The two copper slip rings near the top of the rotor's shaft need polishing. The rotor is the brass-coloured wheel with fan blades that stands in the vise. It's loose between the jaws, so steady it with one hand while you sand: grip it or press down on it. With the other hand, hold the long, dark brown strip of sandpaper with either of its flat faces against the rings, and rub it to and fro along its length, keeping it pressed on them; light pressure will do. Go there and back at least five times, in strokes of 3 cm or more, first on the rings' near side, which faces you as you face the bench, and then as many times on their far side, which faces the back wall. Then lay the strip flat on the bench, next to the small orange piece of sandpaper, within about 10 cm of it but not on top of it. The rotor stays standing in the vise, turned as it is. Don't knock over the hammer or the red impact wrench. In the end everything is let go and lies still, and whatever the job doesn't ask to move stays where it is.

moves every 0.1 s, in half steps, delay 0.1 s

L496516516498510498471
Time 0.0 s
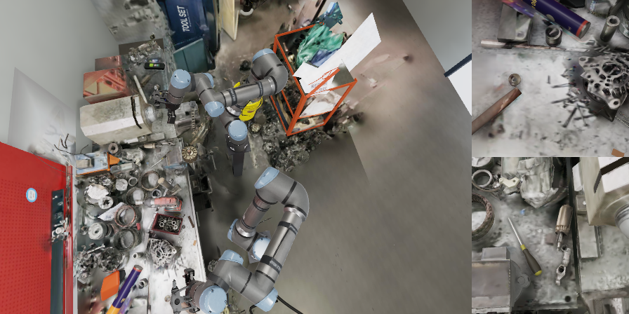C572 R405769394456589491479500598087 L446767192454588492479498598088

L492530533498520496471
L484564571495542489471
L476590600494560485490
L471616628490576483478
L467632645488588479500
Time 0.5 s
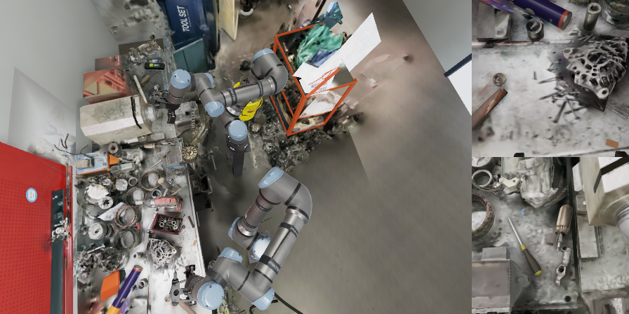C572 R405769394456589491479500598087 L444774199456590497493500600060

L466642657488594479500
L465648663489596477500
L465650665489598477500
L465652665489598477500
L467658659488596479500
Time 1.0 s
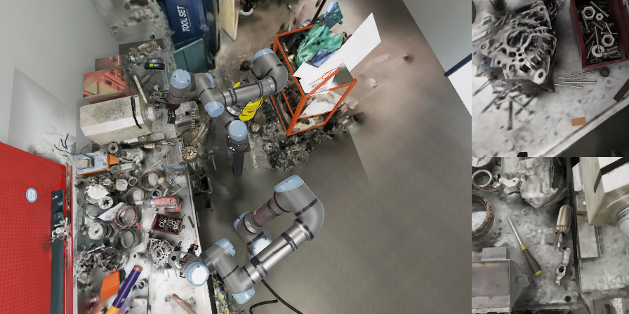C572 R405769394456589491479500598087 L439795222469594510540504592058

L470666654488592479500
L474678638490582481500
L476688624492574483500
L483698599493560487500
L487706579493548489500
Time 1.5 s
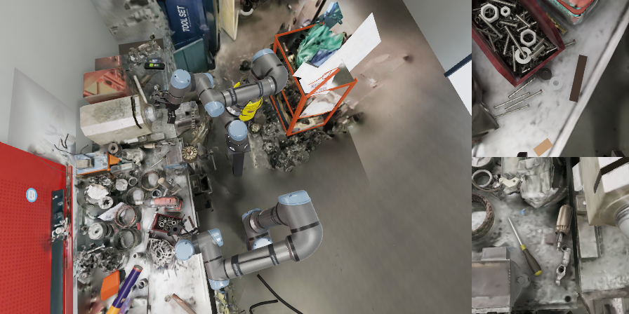C572 R405769394456589491479500598087 L434820244485598515577502564058

L492696555495532493500
L496682536496522496500
L499646522498512498500
L503614512500506498500
L503574506
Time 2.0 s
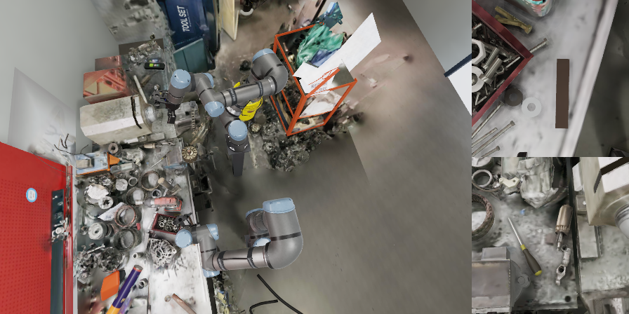C572 R405769394456589491479500598087 L432848252491598515586500550058

L502544502
L502524502
L500512502
L500506500
hold
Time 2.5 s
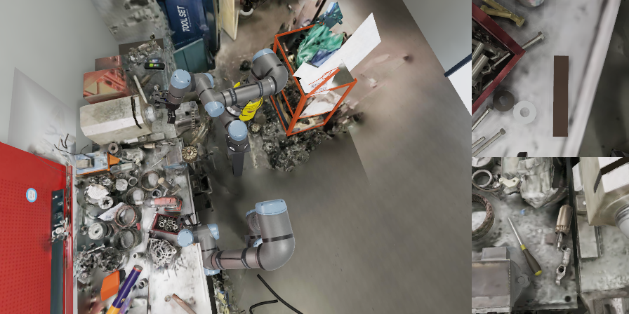C572 R405769394456589491479500598087 L433855252491598516587500550058

hold
hold
L497508506500502500486
L493516509500502500486
L486534520500502500486
L478552530500504500490
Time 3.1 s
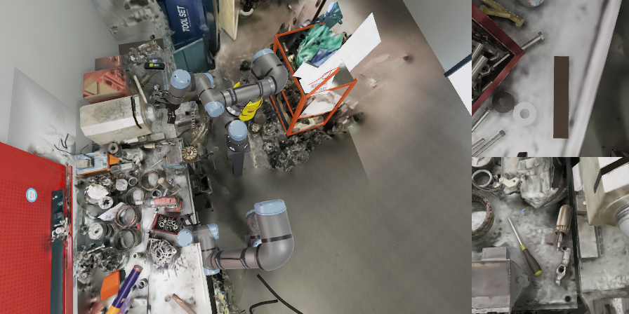C572 R405769394456589491479500598087 L432856253492598516587500549055

L476564531500504500493
L476572531
L483568524
L488562517
L495550509
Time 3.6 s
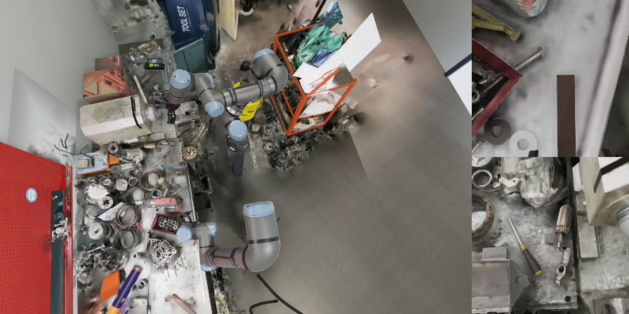C572 R405769394456589491479500598087 L429865257492598516588500548044

L497538506
L498524504
L500514502
L500508502
L500504500
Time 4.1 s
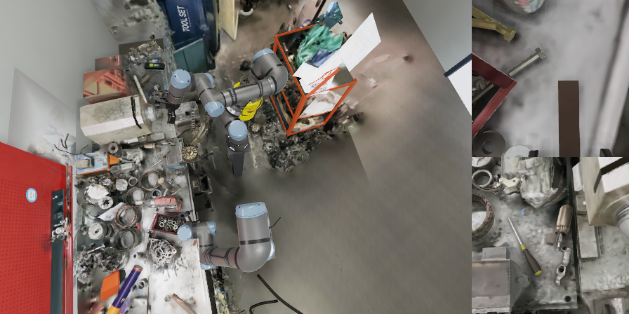C572 R405769394456589491479500598087 L429870258492598516588500548044

hold
hold
hold
L500500500498500500460
L500500500498500500460
L500500500498500500460
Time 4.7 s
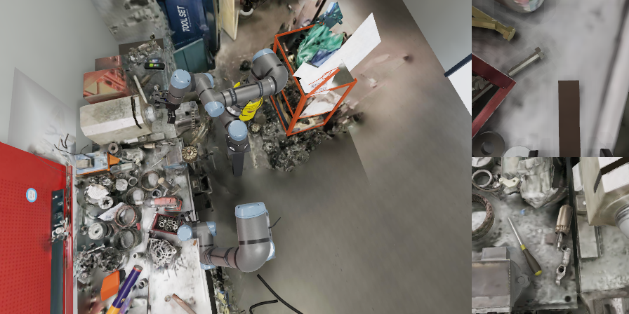C572 R405769394456589491479500598087 L429870258492598516588500548044

hold
L500500500500500500465
L504502502500500498481
L504502502500500498487
L504502502500500500487
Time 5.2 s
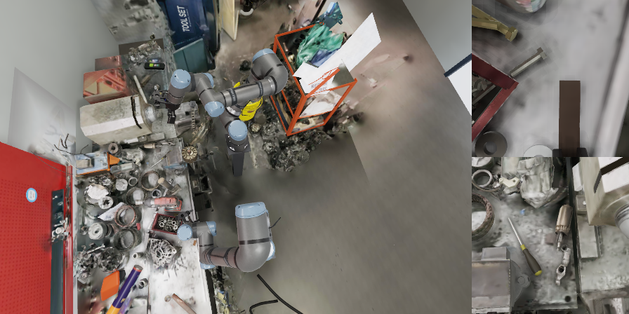C572 R405769394456589491479500598087 L428870258492598515588500548013

L502502500500500500487
hold
R500500500500500500460 L502484500
R500500500500500500460 L502466500
R500500500500500500460 L506418503
L506372503499502506490
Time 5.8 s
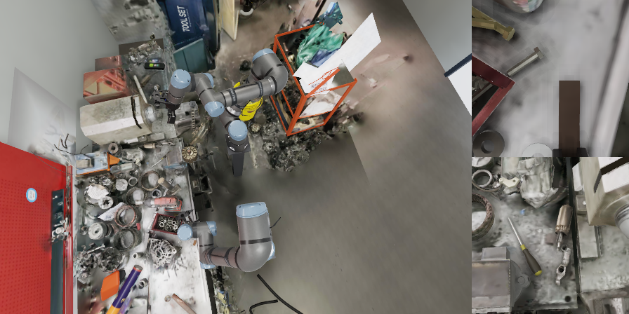C572 R405769394456589491479500598081 L429869258492599515588500548013

R500500500500500500460 L519332506498504516490
R500500500500500500471 L533306510497506528490
R500500500500500500484 L549292516495510542490
R500500500500500500484 L562286519494512550490
R500500500500500500494 L568290540491514559490
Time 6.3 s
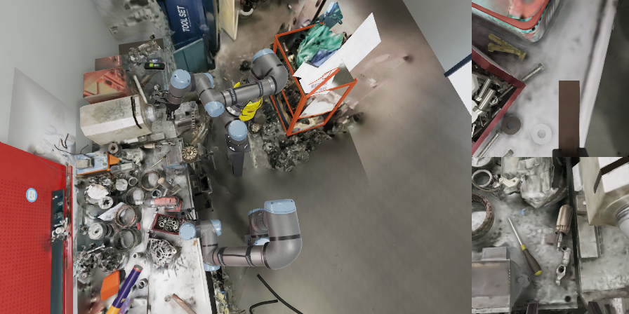C572 R405769394456589491479500598035 L432844259482597514588510546013

L568292558490514565490
R506502497498490500500 L560308594490516571490
R515504496498480500500 L550320621489516573490
R529510489494460501500 L535344653489518575490
R544514487492442501500 L524362678489518575490
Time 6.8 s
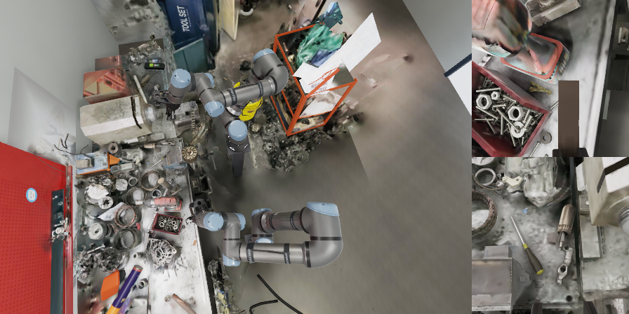C572 R406769393457589489476500597031 L440815269452587511583541537013

R554516482490426503500 L511384697491516574490
R563518479490416503500 L504402710491516574490
R569518478487408505500 L499414719494516572490
R571520476487404505500 L496420725494516570490
R575520477485404504500 L494430729494516568490
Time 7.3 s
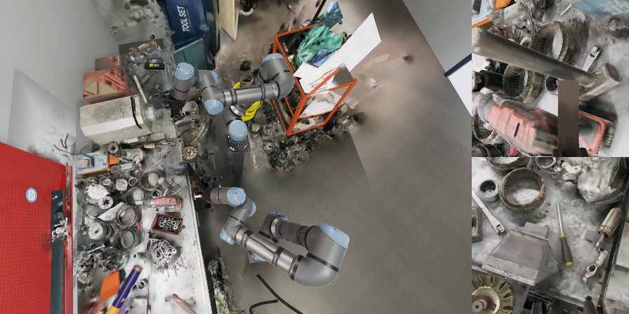C572 R414771391464588469442505581031 L441798298424564512564572526013

R575520477486402502500 L492436729494516566490
R573520476486404502500 L487446730493514564490
R573520476486404502500 L485452730493514562494
R567516478486412502500 L479462729493514560500
R500500500500500500500 L500500500500500500500
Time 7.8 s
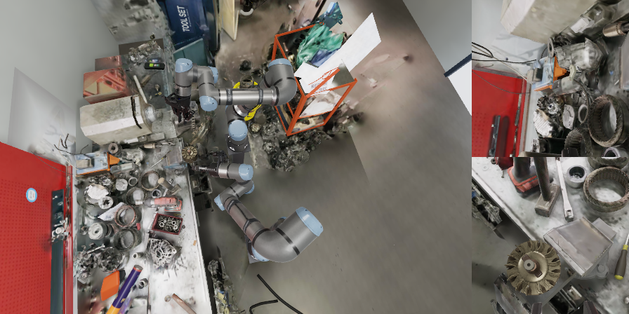C572 R425775387485585450409508542031 L438788332408535517538591519000

R500500500500500500500 L500500500500500500500
R487496505502516500500 L505508456501498488500
R487496505502516500500 L506508464501498490500
R494498503502510500500 L504504480
L501502490
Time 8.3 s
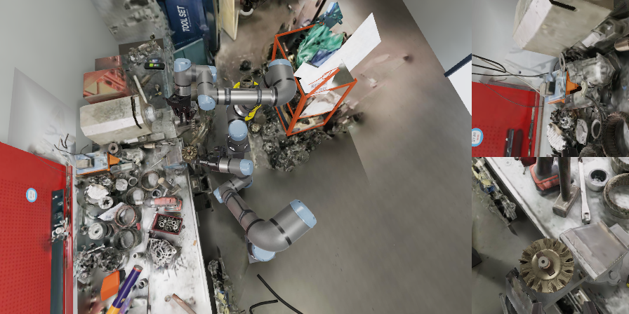C572 R426775387488585448407508536031 L438787336407532518535592518000

L500500496
hold
hold
hold
L511514495501498492540
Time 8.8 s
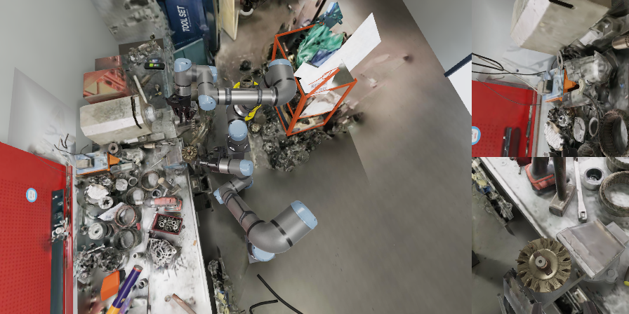C572 R426775387487585449408508537031 L438787336407532518535592518000

L523530491500498484540
L548564483498496468540
L571594478497496453540
L592620470495496439535
L607638466496494429518
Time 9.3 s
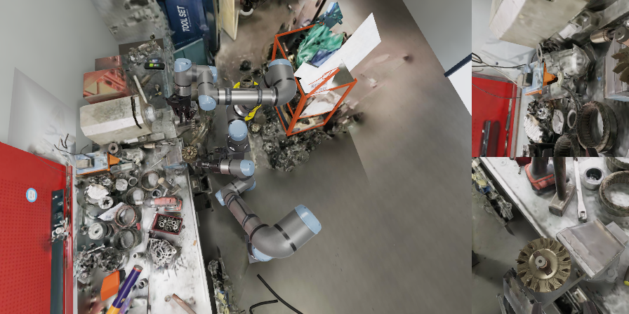C572 R426775387487585449408508537031 L442793334411543516546587518033

L617648463495494423500
L621654462495494421500
L623656460495492419500
L624656458495492419500
L615644461495492425500
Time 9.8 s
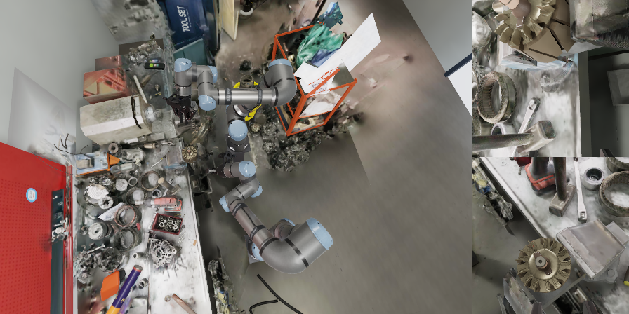C572 R426775387487585449408508537031 L459816329434574513575564518044

L607630464496494431500
L588604472497494443500
L569584478497496455500
L546556485498496470500
L529534491498498482500
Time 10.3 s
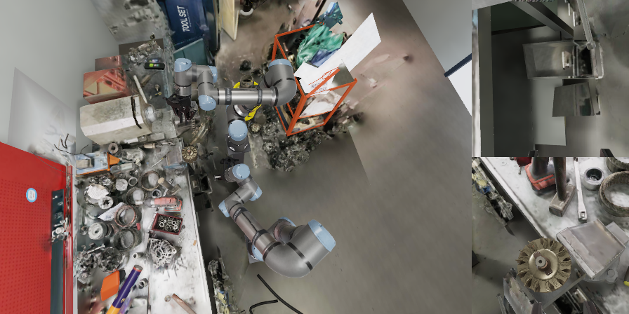C572 R426775387487585449408508537031 L474834324462592509591536519044

L515518494499498490500
L508510497
L504506498
hold
hold
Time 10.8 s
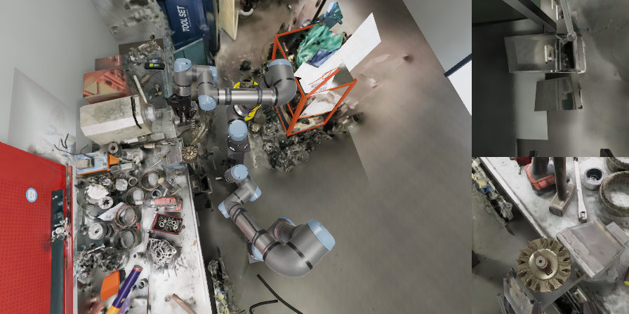C572 R426775387487585449408508537031 L476837323467594509593531520044

hold
L502530498500502502500
L504558496502502504500
L509608493503504508500
L513648491505504513500
L518682488504506517500
L520704486504506519500
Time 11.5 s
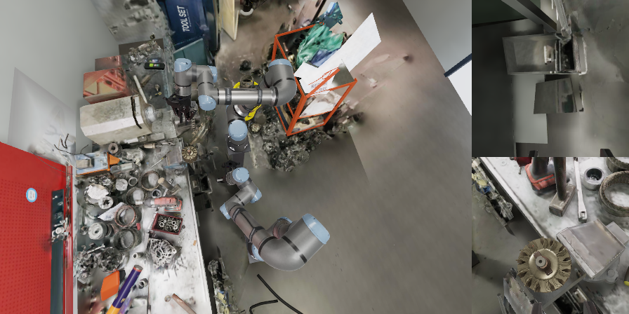C572 R426775387487585449408508537031 L477849323465593510593533519044

L522716484504506521500
L522722482506506521500
L524724483506506521500
L524724481506506521500
L524724481506506521500
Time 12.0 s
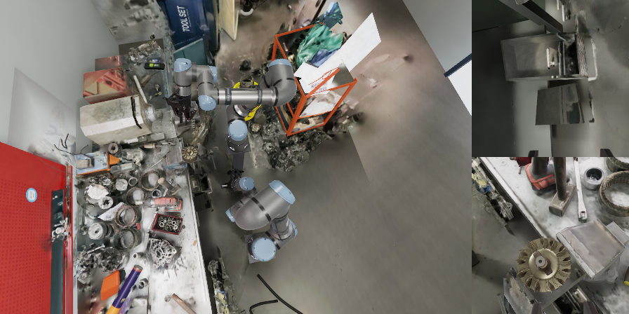C572 R426775387487585449408508537031 L480881322456589513589541518044

L524726481506506521500
L524726481506506521500
L524728483506506521500
L524728481506506521500
L524730481506506521500
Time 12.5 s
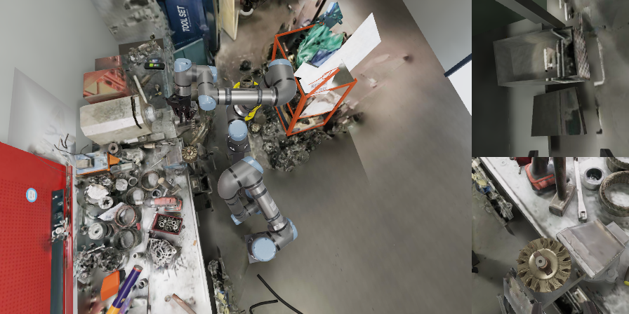C572 R426775387487585449408508537031 L483915319448583517585550516044

L524730481506506521500
L524730481506506521500
L524730483506506521500
L524730483506506521500
L524730483506506521500
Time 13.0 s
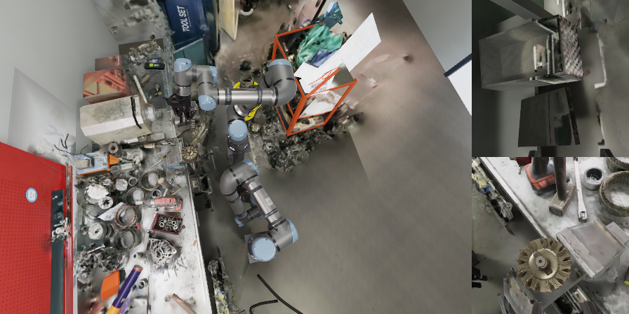C572 R426775387487585449408508537031 L486950317440577521580558516044

L522728482506506521500
L522716484504506519500
L520702484504506517500
L516670488504504515500
L513642489503504512500
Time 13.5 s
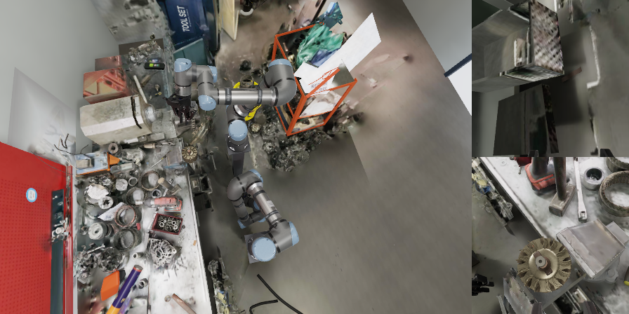C572 R426775387487585449408508537031 L489983315433570525574565515044

L509596493503502508500
L506560497501502506500
L504532498
L502516500
L500506500
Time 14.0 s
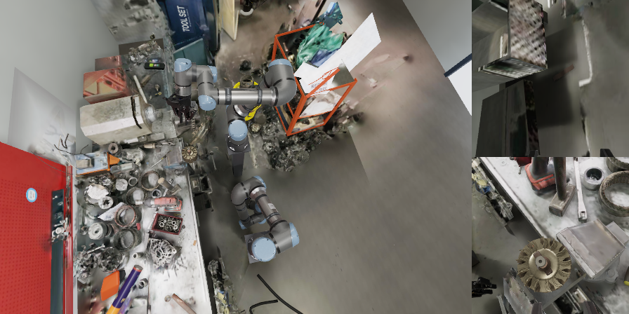C572 R426775387487585449408508537031 L491998314431567526572568515044

hold
hold
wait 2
L494490513507506505500
L491482523513510510500
L483464544528522519500
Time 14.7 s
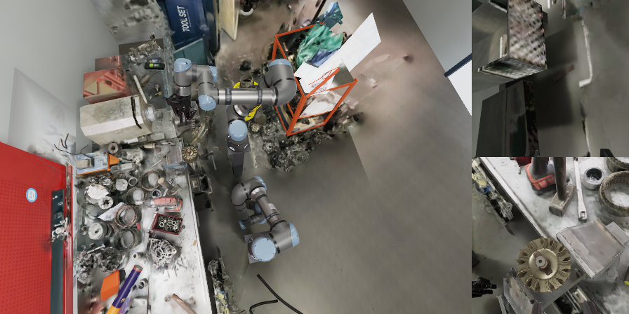C572 R426775387487585449408508537031 L491998314430566527571569515044

L475446563539532529500
L468430581550542538500
L463418590557548545500
L463410596561552549500
L462404598564554552500
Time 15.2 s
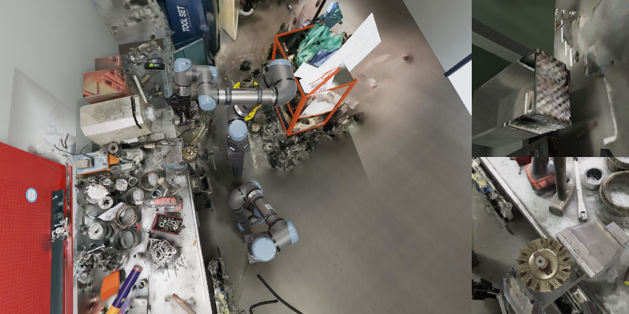C572 R426775387487585449408508537031 L487990324429548551564575518044

L462402598564556552500
L464402599564556552500
L468410589559552549500
L473418579553546544500
L478436564542538537500
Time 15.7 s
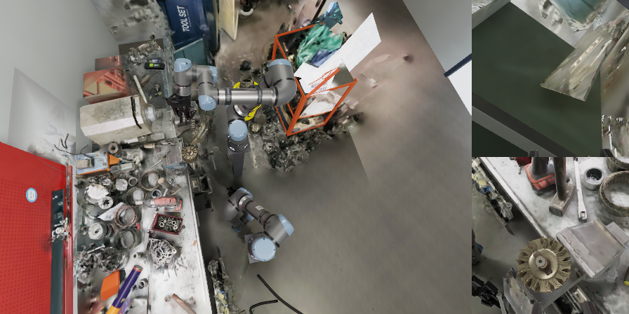C572 R426775387487585449408508537031 L481976340440508580550581529044

L482450550535530528500
L488466533522520519500
L494480519515512512500
L497488510507506505500
L500494504
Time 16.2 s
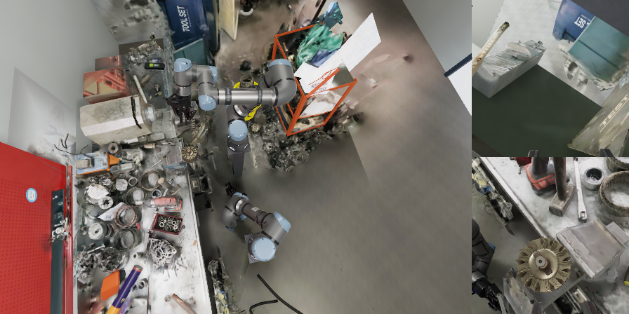C572 R426775387487585449408508537031 L478969347453486587543583536044

hold
hold
hold
hold
R492512521506506499524 L488514503494498497500
R485524545512512497524 L477528503491494493500
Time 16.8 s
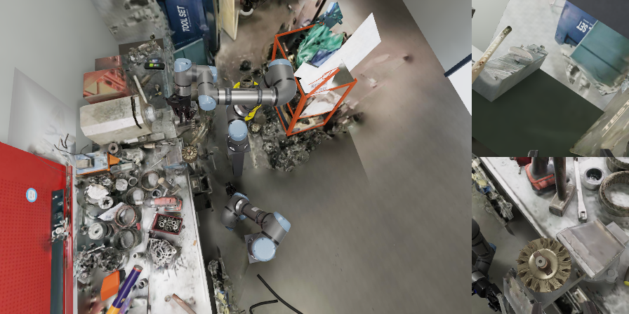C572 R426775387487585449408508537031 L478968347454485587543582537044

R473546595527526493524 L455562503480486486500
R464562639540536488524 L438590499468480480500
R464574687552546484512 L428624494457474475500
R468578720561554481500 L423650485447472472500
R482574746567558480500 L429672474439472469500
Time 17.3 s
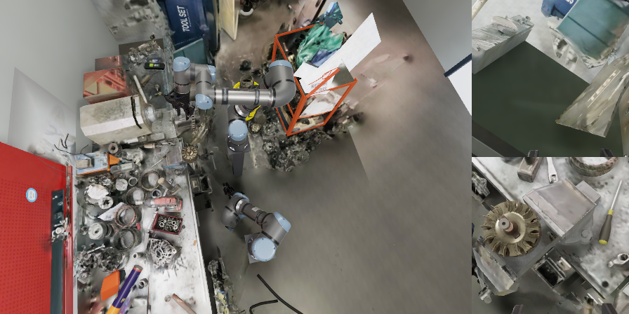C572 R422782402484592465414505551055 L471978347446499584547583531044

R496568759569560478500 L436684464433472468500
R515556768571560478500 L449692452431476470500
R531544771571558476500 L460694443427478469500
R549528771571558476500 L474690433427482471500
R563516769571556474500 L487686424427484471500
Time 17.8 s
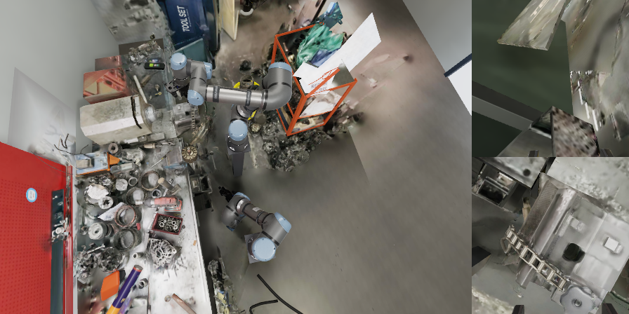C572 R421792440490599504433491574055 L461999342438535570557581510044

R580500765572556472500 L497670419431488474500
R595490761572554472500 L507656418434490476500
R607474754572552470500 L513636421440494479500
R620462748574550468500 L517618425446496482500
R631446739574548466500 L520598434453498485500
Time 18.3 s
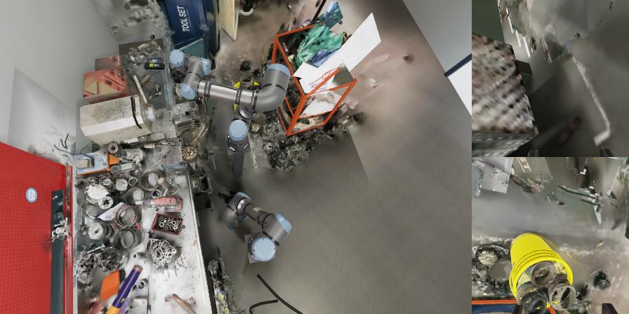C572 R433792480510591540453469583055 L460999331440564549568573488044

R640434730575548464500 L519582440459500487500
R648418719577546463500 L518564450467500490500
R653406711577544461500 L515550459473500491500
R658392700577540459500 L511534471483500494500
R661380690580538455500 L508522483488500497500
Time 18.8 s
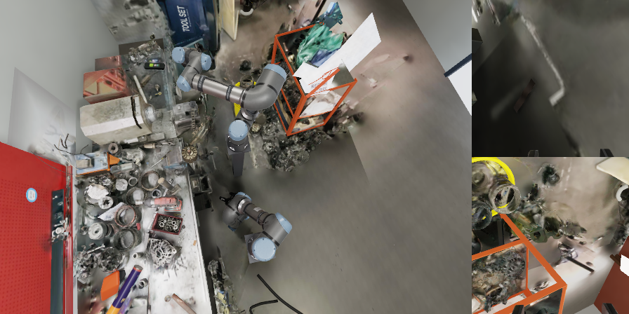C572 R454782515538565566465444576055 L462999322445576534572564475044

R663368676580534451500 L505512491494500499500
R662358666581532447500 L505506495
R656350651579526443500 L502504498
R647346638578522439500
R633348624576516436500
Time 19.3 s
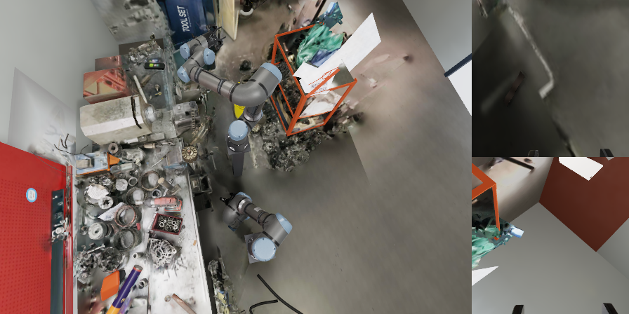C572 R478763542563522575460426554055 L463999321445577532573563473044

R620350613572512434500
R601362598568506433500
R584374590562502431500
R565394578554498434500
R550412568548496435500
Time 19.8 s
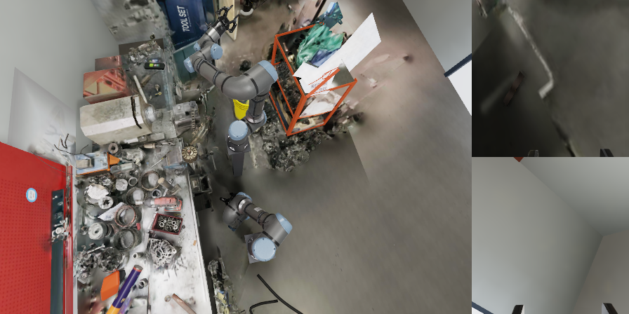C572 R496741558566472570438428529055 L463999321445577532573563472044

R535434558539492442500
R526450549532492447500
R517466542525490455500
R512476536519492462500
R509486527514492469500
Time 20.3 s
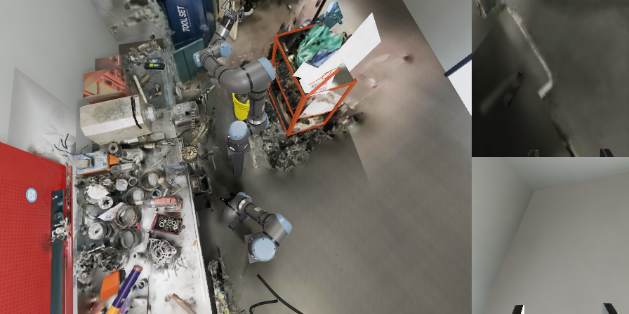C572 R501730567551440562418445514055 L463999321445578532573563472044

R505492523509494475500
R502496514506496483500
R501500510503496490500
R501500506503498494500
hold
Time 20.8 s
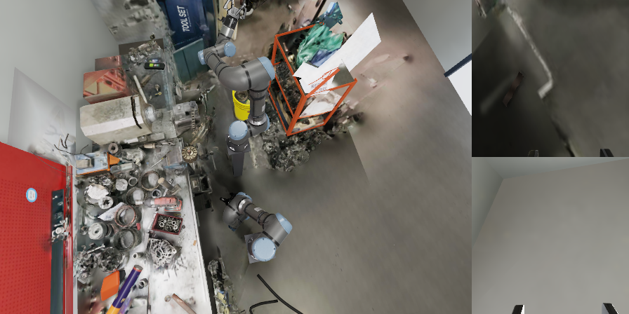C572 R502729570541432560412454509055 L463999321445578532573563472044

hold
hold
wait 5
R497524510495498495500
R493546521491498489500
R485596539484494480500
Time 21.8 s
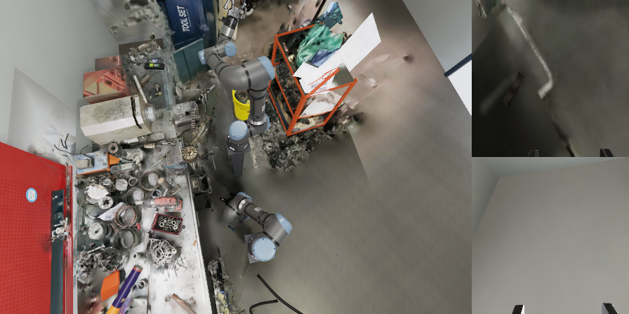C572 R502729571540431560411455508055 L463999321445577532573563472044

R480640552477492473500
R471686559470488466500
R465716562464486464500
R459740558462482463500
R456752551460480463500
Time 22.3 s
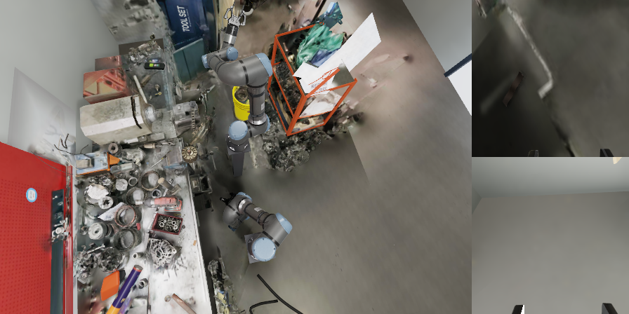C572 R499750578527434570405469508055 L463999321445578532573563472044

R453760541458476465500
R452764531456476467500
R454766519455474469500
R453766507455474471500
R454768495453474472500
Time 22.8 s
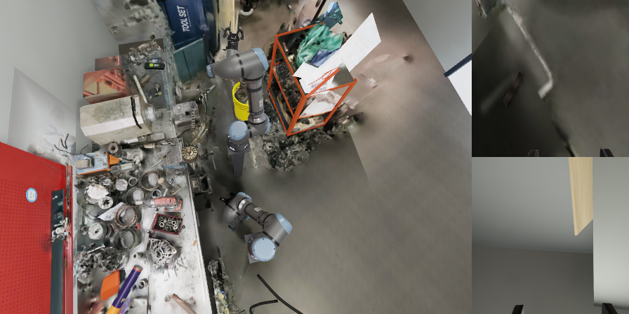C572 R492789585507448585401488501055 L463999321445577532573563472044

R455768485453474474500
R459766471452474478500
R462766461452472480500
R466764450452472482500
R468764442452472482500
